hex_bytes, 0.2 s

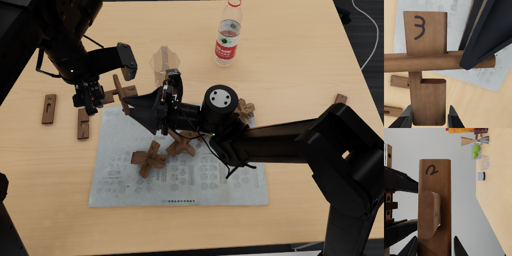R -112 522 322, -98 -9 15, -10 99 -5, 28. L -178 511 336, 11 99 3, 33 -1 -94, 28. Camera 704, 3 88 47, 100 -3 0

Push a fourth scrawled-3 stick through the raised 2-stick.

7E580781F80E7E781FFFA800800800800800800FFF
